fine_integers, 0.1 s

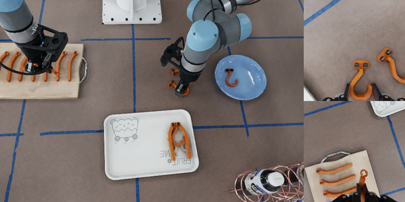R 415 -283 127, 0 1 -100, 94 -34 0, 10. L 447 179 13, 0 1 -100, -81 59 0, 51. Camera 857 -12 814, -41 8 -91, 7 100 6
41495,-28262,12700,-25693,-18027,-73,1041,44731,17923,1308,-14260,27960,72,5133

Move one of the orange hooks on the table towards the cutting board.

41478,-28268,12688,-25698,-18022,-66,0,44731,17923,1308,-14278,27955,63,1032
